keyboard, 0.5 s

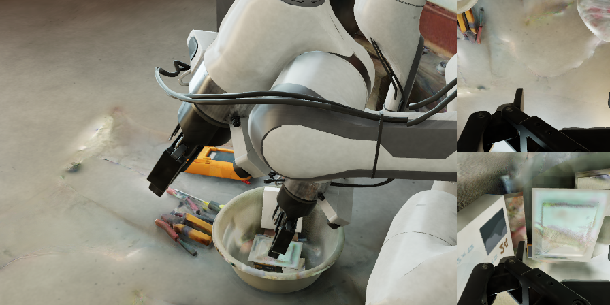R 98 845 872, -26 96 9, -22 3 -97, 88. L -79 494 644, -42 87 25, -47 3 -88, 88. Camera 896, 0 58 82, 100 0 0

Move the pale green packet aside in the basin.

R> a1 f2
